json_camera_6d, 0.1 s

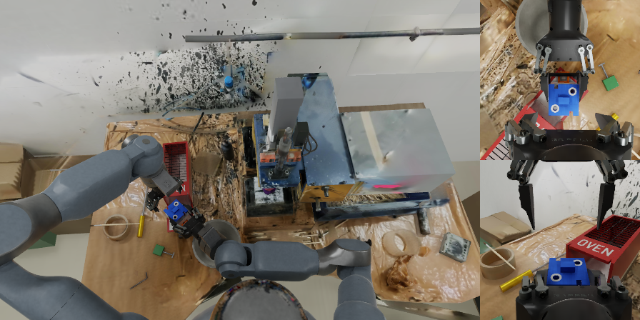R -220 179 1117, -66 -36 65, 69 -63 35, 60. L -233 138 1060, 2 50 87, -70 63 -35, 88. Camera 1187, 1 -47 -88
{"right": {"position": [-0.220, 0.179, 1.117], "rotation": [-0.289, -0.684, -0.670, 0.690, -0.634, 0.349], "gripper": 0.060}, "left": {"position": [-0.233, 0.138, 1.060], "rotation": [0.717, 0.596, -0.360, -0.697, 0.627, -0.348], "gripper": 0.088}}

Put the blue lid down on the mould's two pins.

{"right": {"position": [-0.221, 0.182, 1.120], "rotation": [-0.287, -0.684, -0.670, 0.690, -0.633, 0.351], "gripper": 0.018}, "left": {"position": [-0.233, 0.139, 1.060], "rotation": [0.716, 0.597, -0.361, -0.698, 0.627, -0.348], "gripper": 0.088}}
